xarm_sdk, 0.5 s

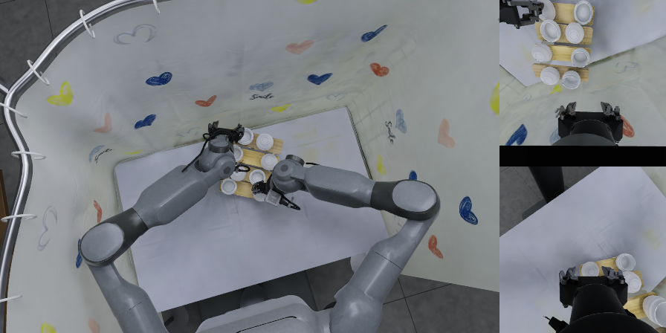R 394 -144 143, -5 21 -98, 63 76 13, 72. L 647 -87 302, 55 -23 -80, 38 92 0, 69. Camera 245 -47 1587, 19 -5 -98, -27 -96 0
right.set_servo_cartesian([394.4, -143.9, 143.0, 172.4, -9.6, 141.6])
right.set_gripper_position(682)
left.set_servo_cartesian([646.9, -86.9, 302.1, 179.9, 36.8, 157.3])
left.set_gripper_position(658)

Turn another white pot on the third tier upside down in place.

right.set_servo_cartesian([414.7, -185.4, 176.7, 166.6, -21.9, 132.8])
right.set_gripper_position(724)
left.set_servo_cartesian([602.4, -114.9, 267.2, 179.9, 36.4, 156.9])
left.set_gripper_position(652)
